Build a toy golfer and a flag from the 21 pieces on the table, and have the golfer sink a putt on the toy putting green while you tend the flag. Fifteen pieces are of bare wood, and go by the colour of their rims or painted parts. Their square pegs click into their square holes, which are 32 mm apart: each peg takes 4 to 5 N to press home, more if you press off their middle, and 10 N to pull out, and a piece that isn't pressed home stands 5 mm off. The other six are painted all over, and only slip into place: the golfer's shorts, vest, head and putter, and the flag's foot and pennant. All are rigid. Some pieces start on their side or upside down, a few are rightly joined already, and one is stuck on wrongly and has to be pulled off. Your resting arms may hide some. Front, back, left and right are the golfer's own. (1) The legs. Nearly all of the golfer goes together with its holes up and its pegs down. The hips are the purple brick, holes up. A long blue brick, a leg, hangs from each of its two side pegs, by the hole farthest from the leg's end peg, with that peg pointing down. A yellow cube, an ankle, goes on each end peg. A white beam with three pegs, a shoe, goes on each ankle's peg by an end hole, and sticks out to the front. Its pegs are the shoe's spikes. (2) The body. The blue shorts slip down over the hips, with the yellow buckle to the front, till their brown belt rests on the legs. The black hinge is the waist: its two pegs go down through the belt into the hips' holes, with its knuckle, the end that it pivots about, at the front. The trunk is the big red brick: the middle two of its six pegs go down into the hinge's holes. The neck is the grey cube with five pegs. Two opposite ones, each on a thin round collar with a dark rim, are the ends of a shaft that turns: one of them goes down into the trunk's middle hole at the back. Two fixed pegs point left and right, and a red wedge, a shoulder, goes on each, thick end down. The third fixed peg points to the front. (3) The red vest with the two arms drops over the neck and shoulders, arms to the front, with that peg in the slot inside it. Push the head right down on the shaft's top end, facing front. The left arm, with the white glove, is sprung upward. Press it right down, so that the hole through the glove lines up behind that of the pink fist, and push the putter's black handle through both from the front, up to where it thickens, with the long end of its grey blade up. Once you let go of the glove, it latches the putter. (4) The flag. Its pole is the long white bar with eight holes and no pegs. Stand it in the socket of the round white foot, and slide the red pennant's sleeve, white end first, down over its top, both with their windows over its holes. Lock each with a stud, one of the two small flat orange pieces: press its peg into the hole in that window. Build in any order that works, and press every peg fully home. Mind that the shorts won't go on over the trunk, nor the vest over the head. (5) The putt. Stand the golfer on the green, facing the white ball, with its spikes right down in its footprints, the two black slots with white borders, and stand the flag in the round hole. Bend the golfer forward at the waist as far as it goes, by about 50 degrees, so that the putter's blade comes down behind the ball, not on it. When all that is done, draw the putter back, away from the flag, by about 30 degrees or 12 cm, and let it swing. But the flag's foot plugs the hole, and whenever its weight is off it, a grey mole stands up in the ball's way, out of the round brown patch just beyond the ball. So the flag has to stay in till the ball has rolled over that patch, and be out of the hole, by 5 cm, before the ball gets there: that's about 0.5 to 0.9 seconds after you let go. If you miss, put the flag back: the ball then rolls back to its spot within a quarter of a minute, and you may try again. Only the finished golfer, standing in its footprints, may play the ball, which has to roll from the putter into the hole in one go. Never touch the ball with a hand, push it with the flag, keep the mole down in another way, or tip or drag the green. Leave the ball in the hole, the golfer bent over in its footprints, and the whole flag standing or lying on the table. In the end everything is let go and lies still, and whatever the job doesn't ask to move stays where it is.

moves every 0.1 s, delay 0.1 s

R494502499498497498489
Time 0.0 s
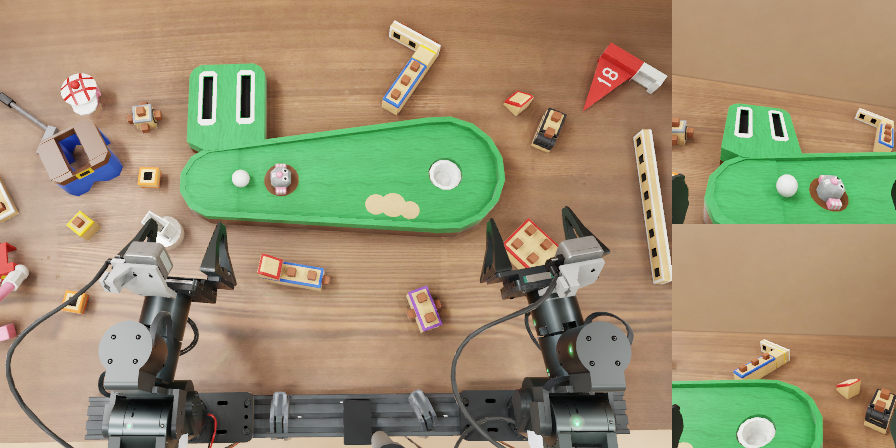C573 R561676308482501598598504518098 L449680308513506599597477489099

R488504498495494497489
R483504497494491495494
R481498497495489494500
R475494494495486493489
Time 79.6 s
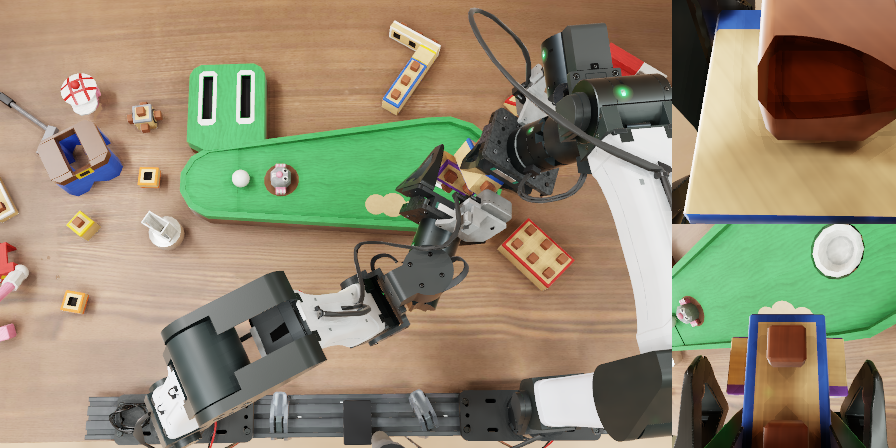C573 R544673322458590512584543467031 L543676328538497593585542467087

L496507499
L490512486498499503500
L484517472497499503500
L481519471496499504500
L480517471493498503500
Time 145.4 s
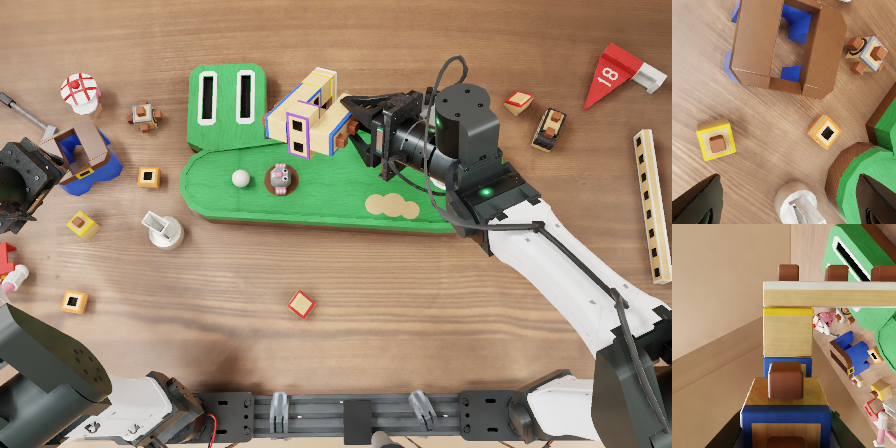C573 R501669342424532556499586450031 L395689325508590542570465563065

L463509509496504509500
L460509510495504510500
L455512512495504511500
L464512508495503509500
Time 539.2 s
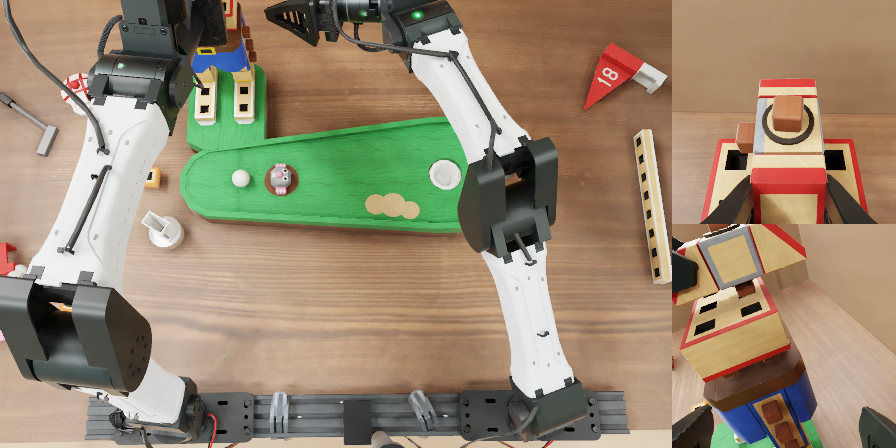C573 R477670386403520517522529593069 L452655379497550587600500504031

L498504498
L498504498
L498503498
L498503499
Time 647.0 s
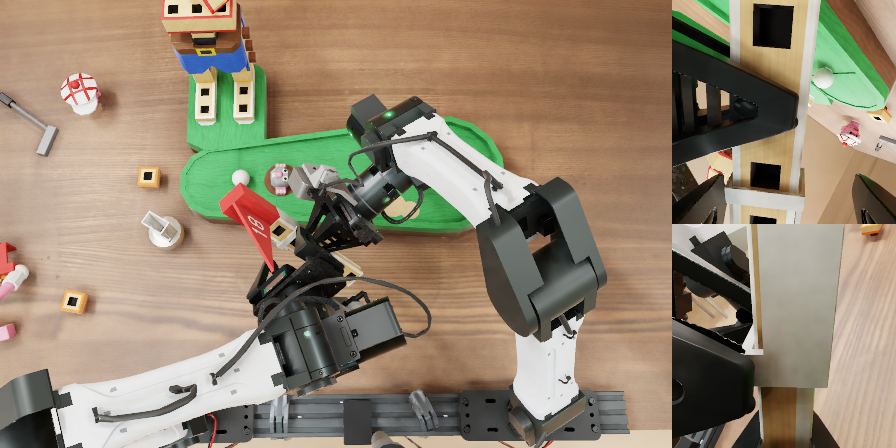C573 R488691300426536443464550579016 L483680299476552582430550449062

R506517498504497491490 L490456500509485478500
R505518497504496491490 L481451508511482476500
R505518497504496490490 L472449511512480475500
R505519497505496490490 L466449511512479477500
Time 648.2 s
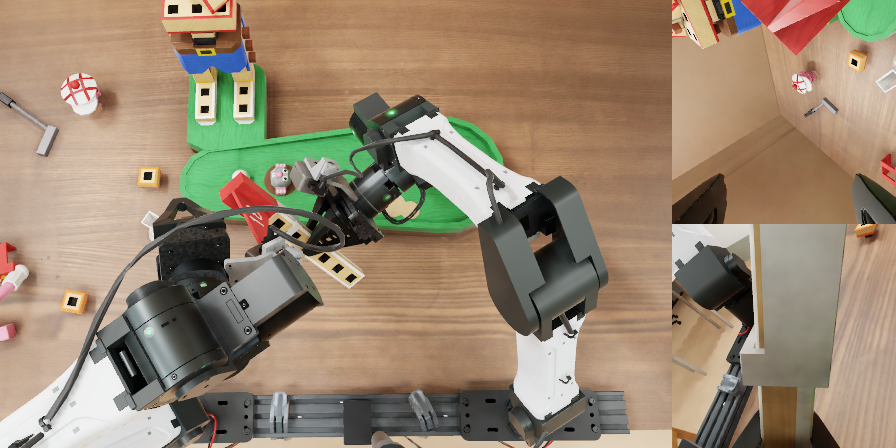C573 R488690301425535444470557576016 L455651298463557574493577437062

R505519496512492496490 L477510506495486502500
R504518496513491498490 L476513507494487506500
R503516495514490499490 L470520507491484506500
R502514495515490501490 L463526506487482506500
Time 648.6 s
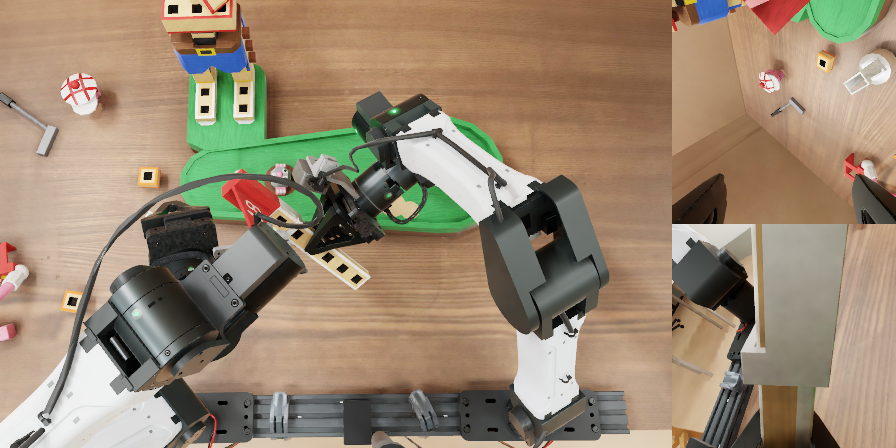C573 R490692302426538445476562575016 L452657299462567564505571429062

R500510494516489503490 L458529504485480505500
R499506493517488506490 L455531503485479505500
R498503493518487509490 L453532501485479504500
R497499493519487512489 L450533500484478504500
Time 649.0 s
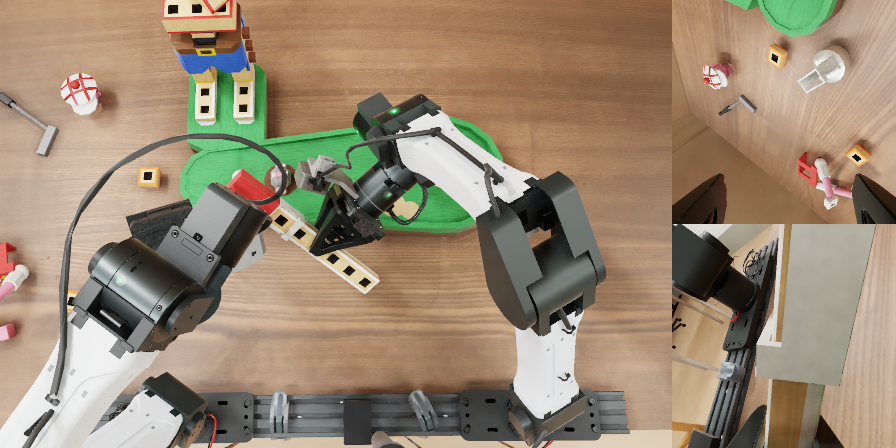C573 R491696302429544444483566573019 L446667299464582545523554419062

R495496493519487514488 L448532498485478504500
R494493493519487516487 L445532496485477504500
R494492492519486517485 L442532494487476504500
R493490492519486519484 L439533492487475504500
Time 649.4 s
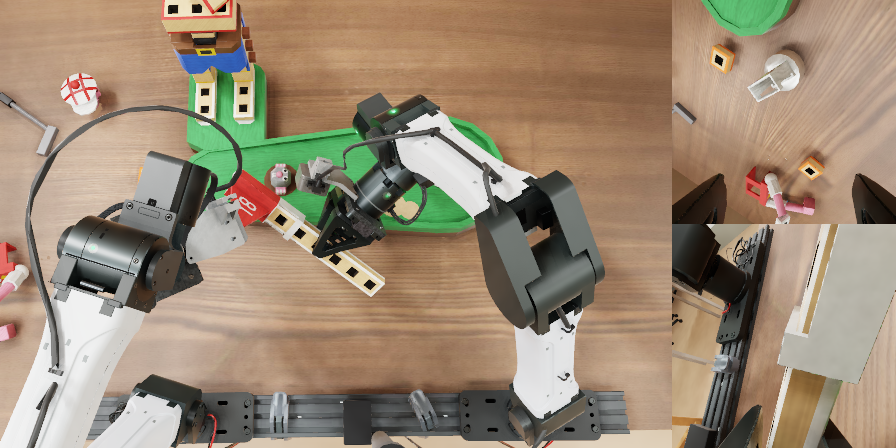C573 R492698302432548445486566574024 L441677298477593528542536417062

R491487492518486520483 L437534489487475504500
R494491492514490513492 L453532489489481496500
R500502492510492502492 L470525492495486487500
R502507492509493497492 L479526492498487481500
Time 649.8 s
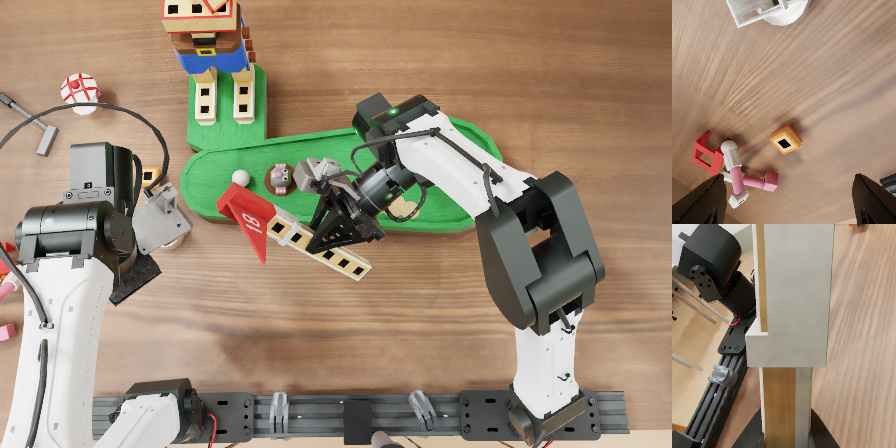C573 R489693302425537445469554578016 L423687295469595510562528427062

R503509492508494494490 L483527492500488479500
R504511492507494493490 L485526492503489478500
R504511492507494492490 L485524493506489478500
R504511492507494492490 L485522493509489478500
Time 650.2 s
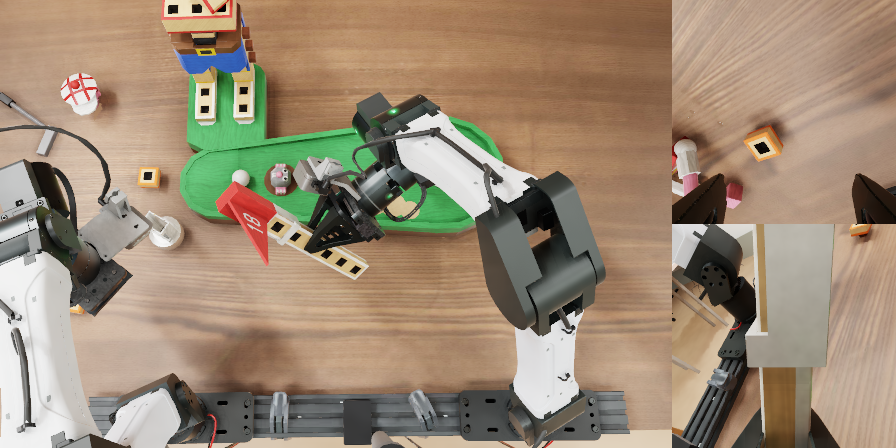C573 R489692302424535445467552579016 L414695291485599508579517441062

R504511492507494492490 L485520493511489480500
R504512492507494492490 L485518493514489481500
R504512492507494492490 L485515493516489483500
R504512492507494492490 L484513493518489484500
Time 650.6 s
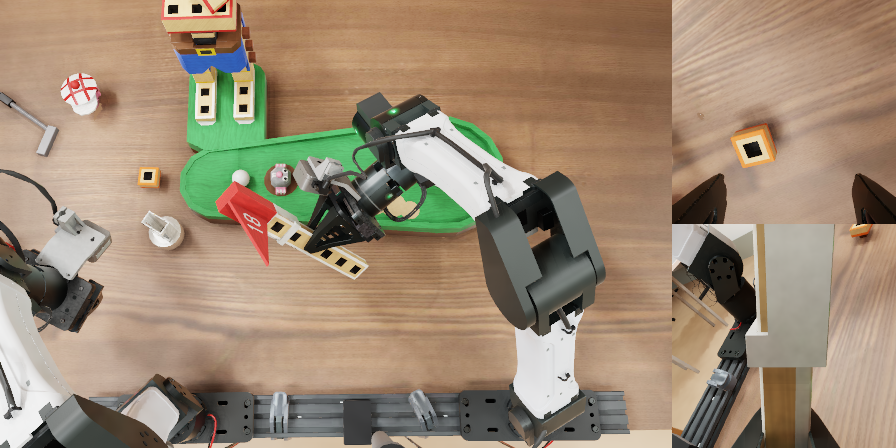C573 R489692302424535445466552579016 L405702286501598519591507459062

R504512492507494492490 L483510492519489487500
R504512492507494492490 L484509493520490489500
R505512493507495491490 L491505497516494492500
R505511495506496492490 L493506500514496493500
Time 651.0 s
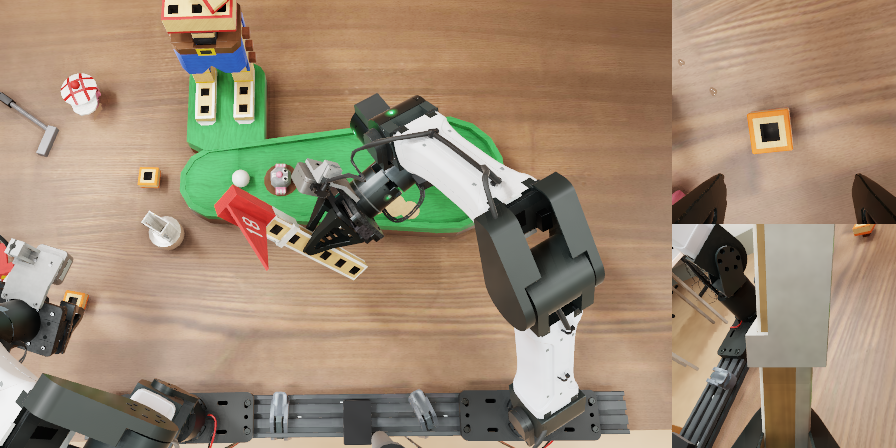C573 R488692301426536444465551579016 L399705282505594534596504473062

R506510497504497493490 L492507500513495495500
R506511498503498493490 L493508499511495495500
R505511499503498493490 L498508501508496495500
R505511499503498493490 L500508504506498495500
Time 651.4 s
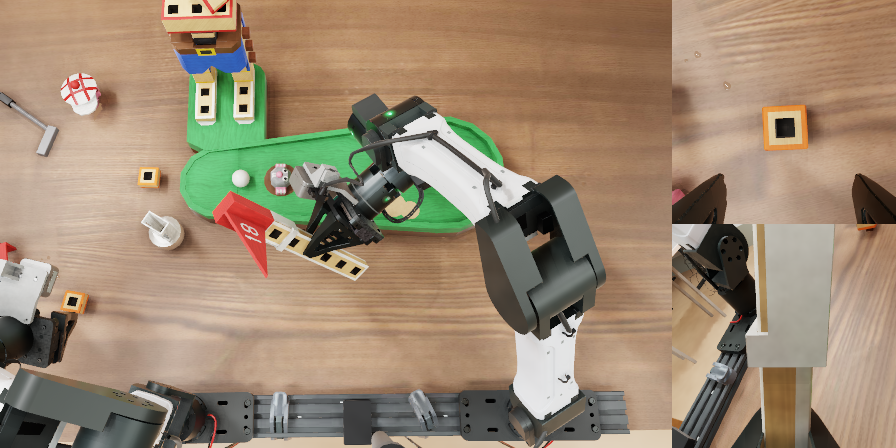C573 R489692301427538444465550579016 L396707281506589545598504479062

R505510499503498494490 L501509505505498495500
R505510499503498494490 L501510504504498495500
R505510499503498494490 L501509503504498495500
R505510499503498494490 L502509503503497495500
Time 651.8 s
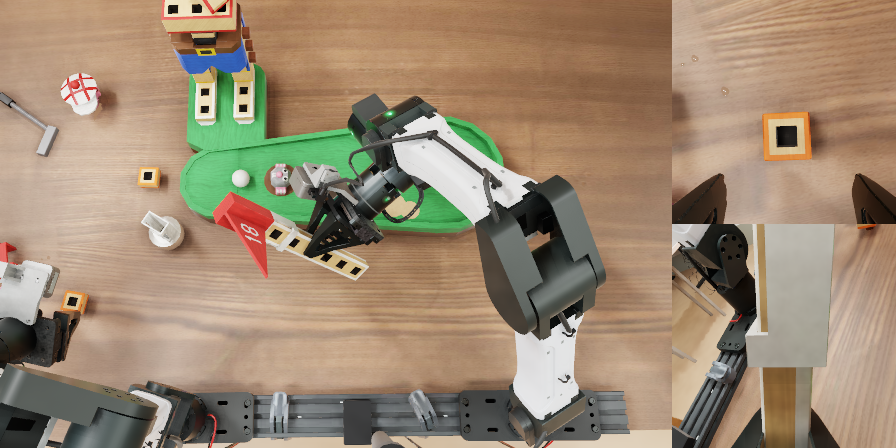C573 R489692301427538444465549579016 L396710282507588546598503479062

R505510499503498494490 L501507503503497496500
R505510499503498494490 L501505502503497496500
R504509499502498494490 L501502502503497496500
R503507499501499496490 L501502502502497496500
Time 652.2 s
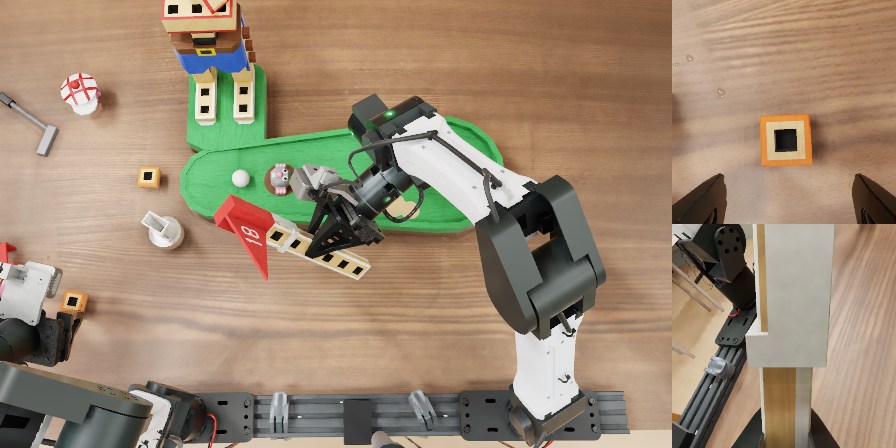C573 R489693300428541443465549580016 L396712282507588547598503479062

R501504500 L501501501502497496500
R500503500 L501501501502497496500
R500503500 L500501501502498496500
R500502500 L500501501502498496500
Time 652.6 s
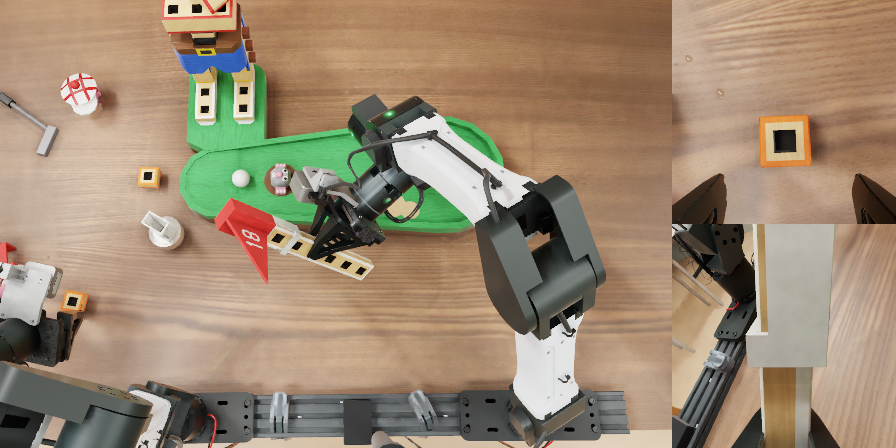C573 R490694300430543443466550580016 L396712282507588547598503479062

R500502500 L500501501502497496500
R500502500 L500500502502497497500
R500502500 L500500502502497497500
R500502500 L500500501502497497500
R500502500 L500500501502497497500
L500500501502498497500
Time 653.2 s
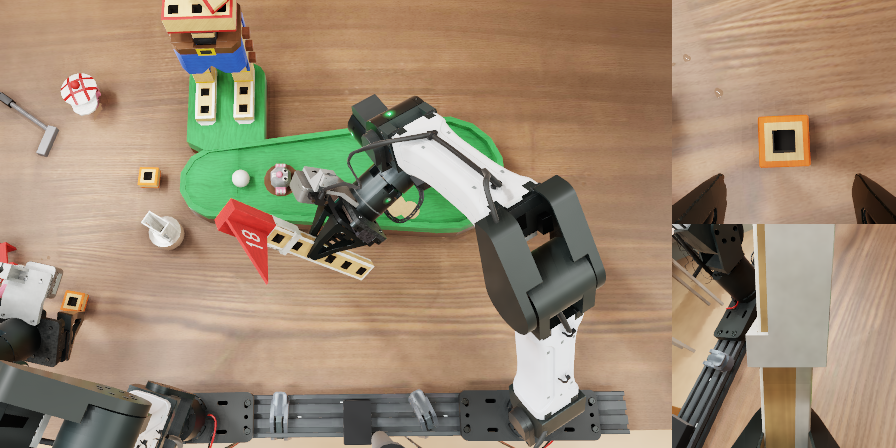C573 R490694300430543443466550580016 L397712282508588547598502479062

L500500501502498497500
L500500501502498497500
L502509504502497495500
L504517507502496492500
L506521508501496492500
L507519508501496494500
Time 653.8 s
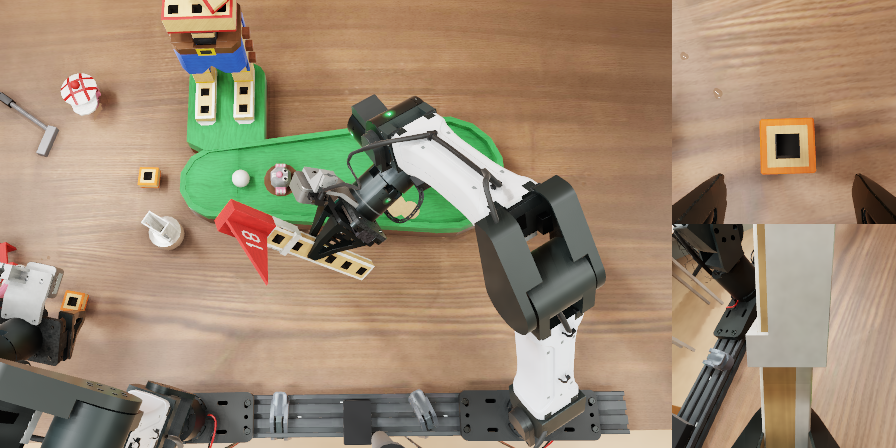C573 R490694300430543443466549580016 L396716283509587548598500481062

L506515509501496496500
L506513509501497495500
L505511508501497495500
L504510507501498496500
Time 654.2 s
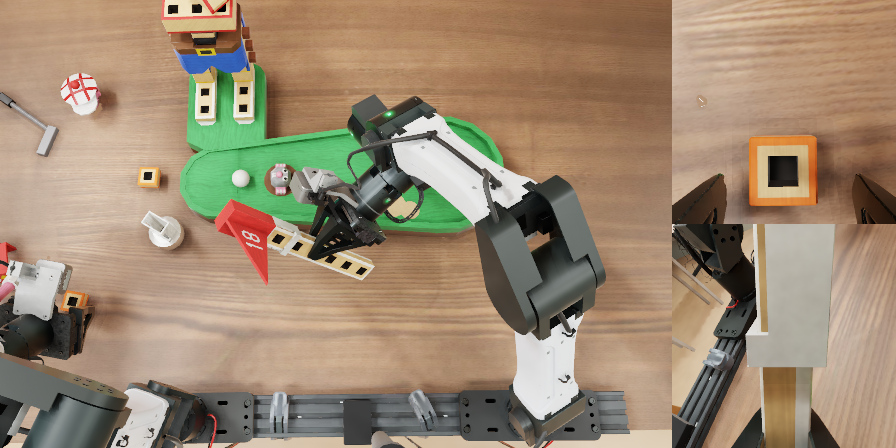C573 R490694300430543443466549580016 L397721285509587548598499483062

L504509506501498496500
L502503504501499498500
L500497503501499501500
L499496503
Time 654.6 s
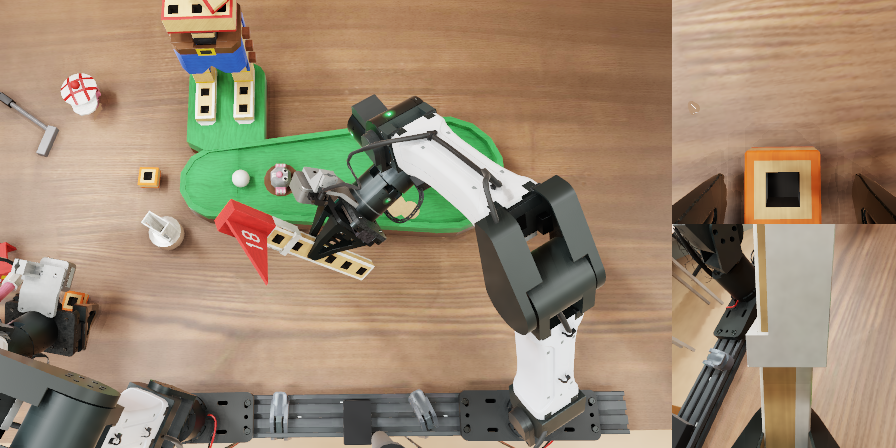C573 R490694300430543443466550580016 L397722286510587548599499483062

L499496502
L499498502
L499498502
L499498501
L499498501
L499498501
L499498501
L499498501
L499498501
L499498501
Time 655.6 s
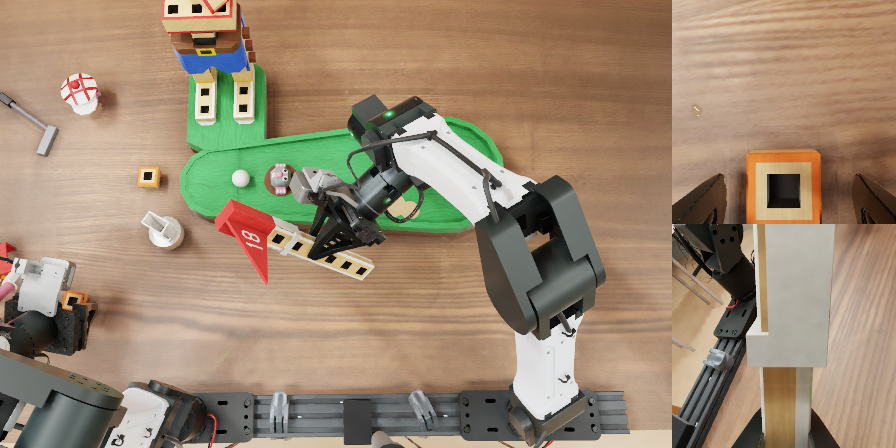C573 R490694300430543443466550580016 L397722287509587549599500483062

hold
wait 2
L499497503
L498495505501501501500
L499496504
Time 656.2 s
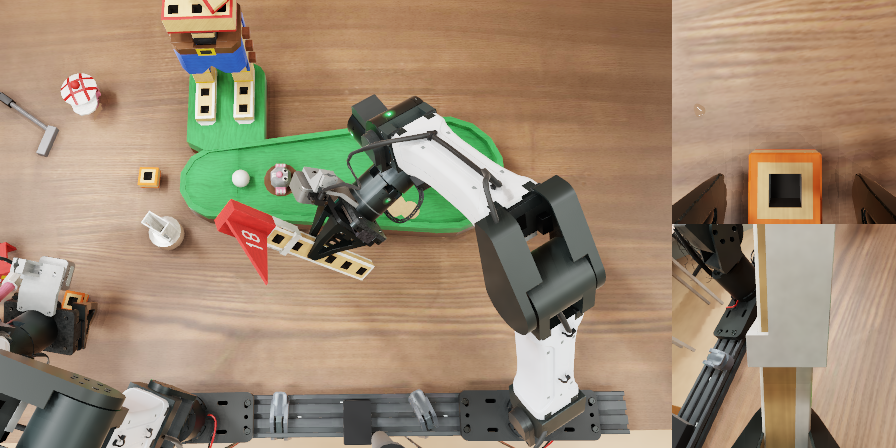C573 R490694300430543443466550580016 L397721287508587549599500484062

L499497503
L498498502
L499498502
L499498502
L499498502
L499498502
L499498502
L498498502
L498498501
L498499501
L498499501
L498499501
L498498501
L498499501
L498499501
L498499501
L498499501
L498499501
L498499501
L498499501
L498499501
L498499501
L498499501
L498499501
hold
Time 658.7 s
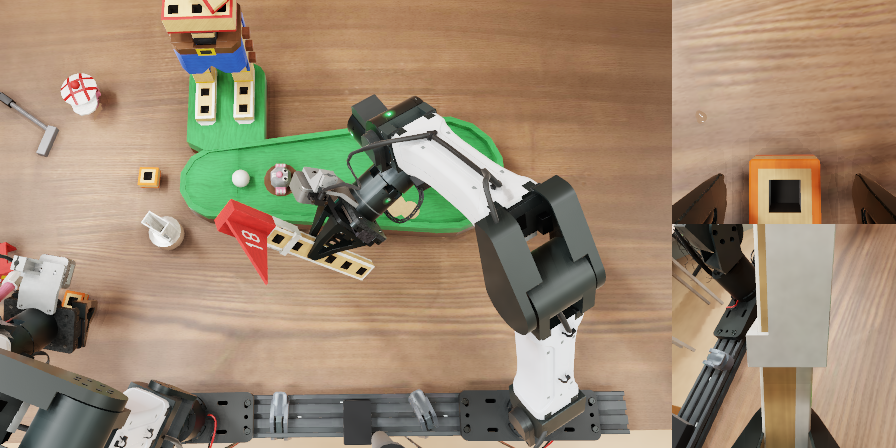C573 R490694300430543443466550580016 L397721287508587549599501483062

hold
hold
hold
L500500500500499499460
L500500500500499499460
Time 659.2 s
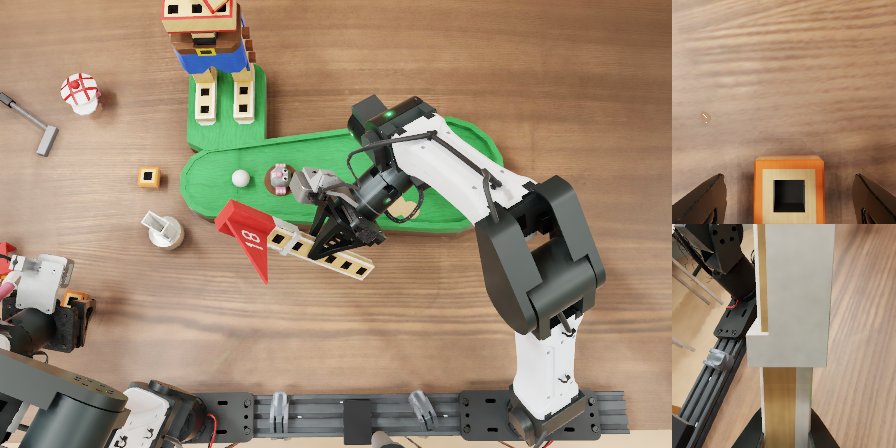C573 R490694300430543443466550580016 L397720288508587549599501483041

L501501500500500499479
L501501499500500499489
L501501499500500499489
L501501499500500499489
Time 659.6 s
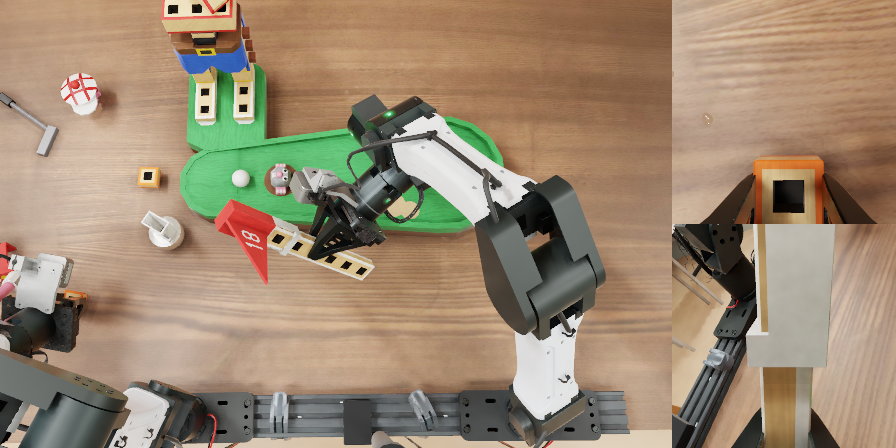C573 R490694300430543443466550580016 L397720288508586550599501483031

R504499502498507500490
R508497504496515500490
R509491504492519500490 L501501499
R507480506490521502490
R505479507489520502490
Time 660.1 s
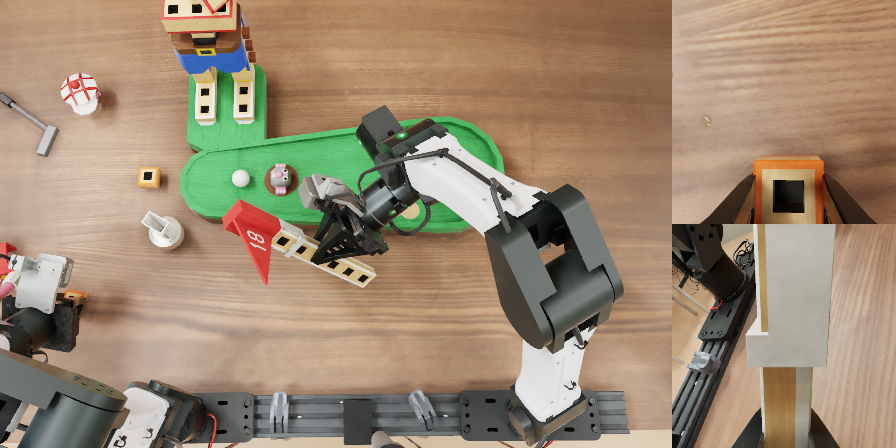C573 R491698301422543454477549584016 L397720288508586550599501483031

R505483504486519501490
R505485504486518501490
R506486505486518501490
R507487506487519500490
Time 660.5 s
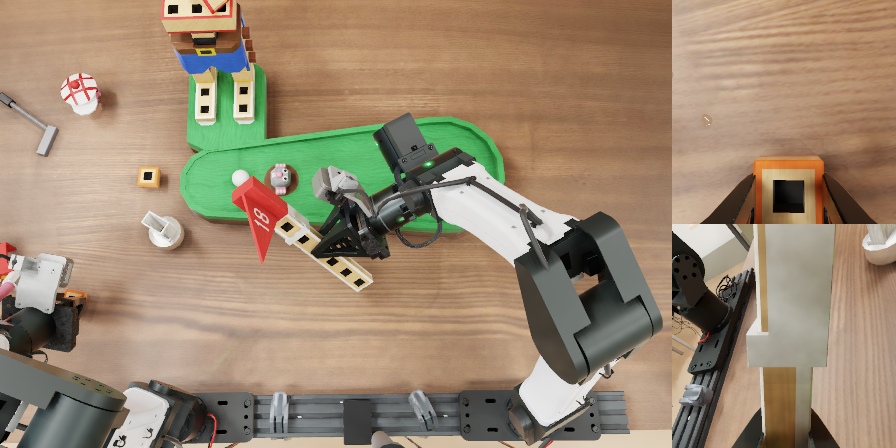C573 R491697302415538464489553584016 L397720288508586550599501483031

R507488506487519499490
R507489506486519499490
R507491508486519499490
R507493509486521499490
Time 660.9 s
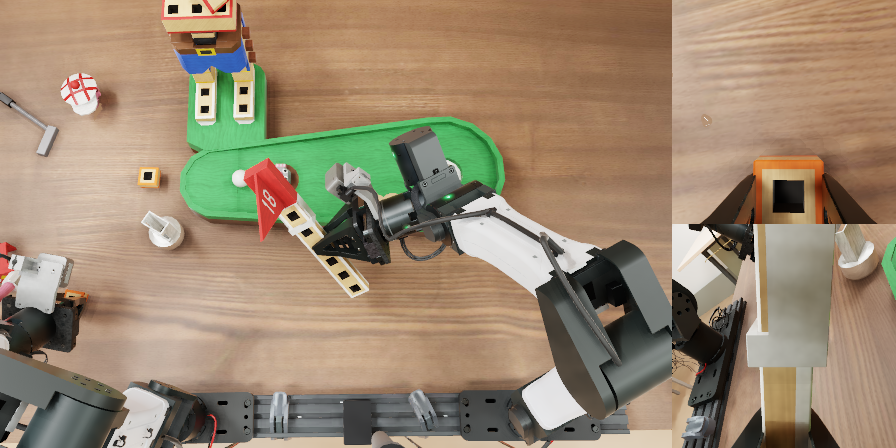C573 R492695303408533478502560580016 L397720288508586550598501483031

R507493510487522499490
R507493510486522499490 L498486502500500502490
R506493510487522499490 L496471504501500503490
R504495509489519499490 L493466506502500506490
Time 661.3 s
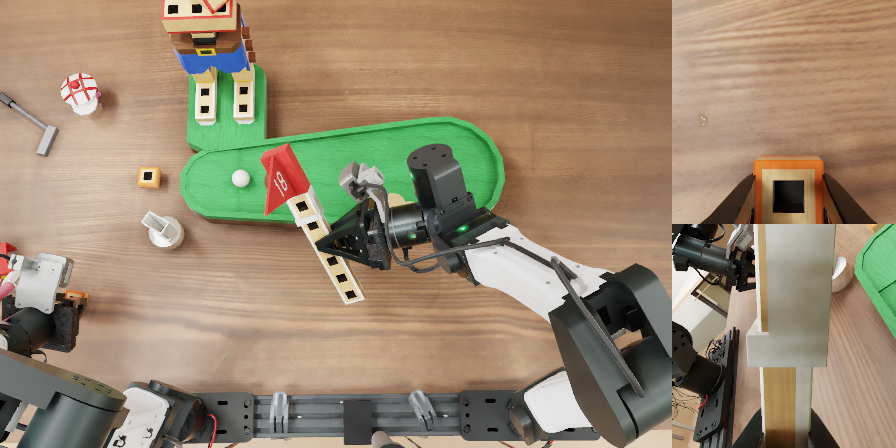C573 R494694304405530492516568572016 L397718288510587549598499482031

R505494511490520499490 L503466509502502505490
R504493512491521500490 L519470511501504500490
R504493511494518500490 L518479508
R504493512494517500490 L520481511501502499490
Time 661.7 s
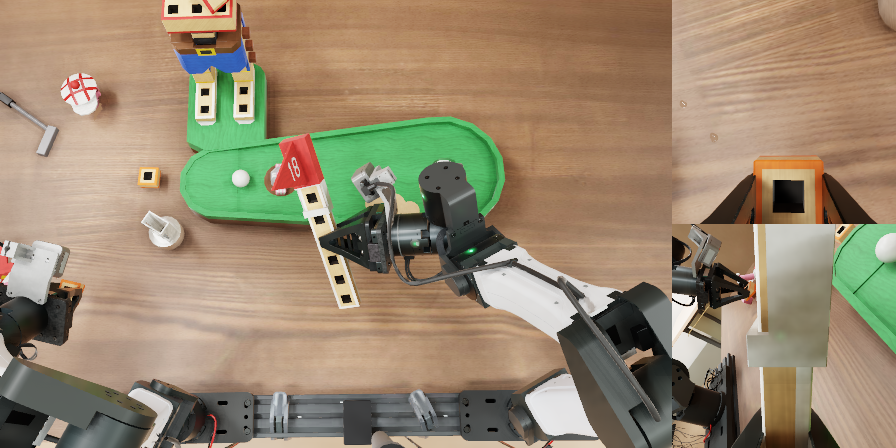C573 R495693305405530505527574561016 L401708291511586550597501477031

R504494513495517501490 L527482512500503497490
R504492514497518501490 L535480515500505496490
R504492512498515501490 L522484511501502497490
R505492513498516501490 L523484511501501497490
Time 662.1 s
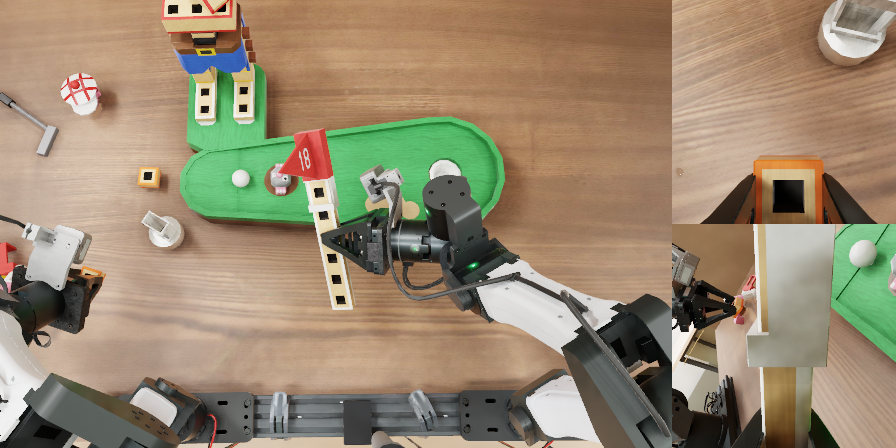C573 R495694306406531515534578552016 L411704295518586548595497469031

R505491513498516501490 L529484512500502496490
R505491513498518501490 L536480514500504495490
R505490513499515501490 L526483512500502496490
R506490514499516501490 L526484512500502496490
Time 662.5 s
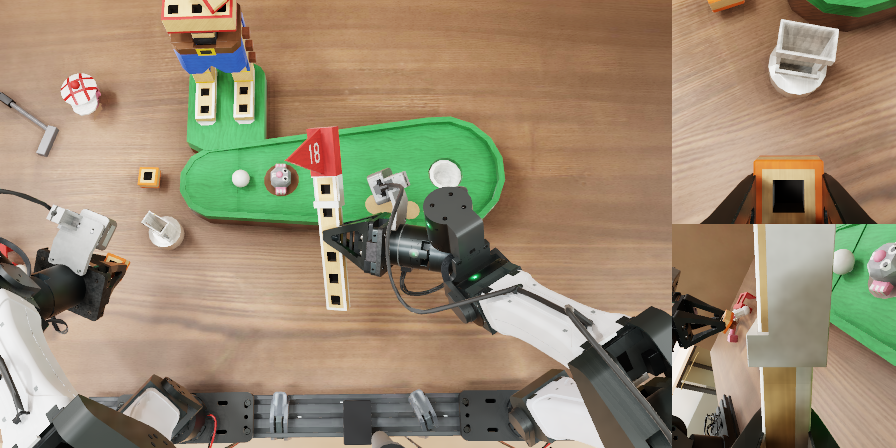C573 R496693306408532524539581544016 L421699298526585545592492461031

R506490515499517502490 L530483512500503495490
R506490514499518502490 L536480513500504494490
R506491514500516502490 L526483511500501495490
R507491514499517501490 L527484511500501495490
